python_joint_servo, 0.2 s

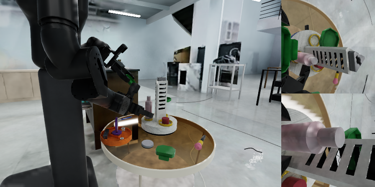R joints -2 -15 54 -78 -25 -2 -34, 400 -11 83, 86 18 -48, 21 -98 1, 58. L joints 5 52 -24 -144 55 55 22, 336 92 272, 55 -47 -69, -65 -76 -1, 78. Camera -2 -698 377, 44 87 -21, 89 -45 1
right.servo_j([-0.037, -0.254, 0.937, -1.364, -0.440, -0.026, -0.599])
right.gripper.move(0.058)
left.servo_j([0.090, 0.910, -0.419, -2.506, 0.959, 0.954, 0.376])
left.gripper.move(0.078)

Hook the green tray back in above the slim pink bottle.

right.servo_j([-0.015, -0.277, 0.943, -1.419, -0.435, -0.018, -0.617])
right.gripper.move(0.059)
left.gripper.move(0.063)
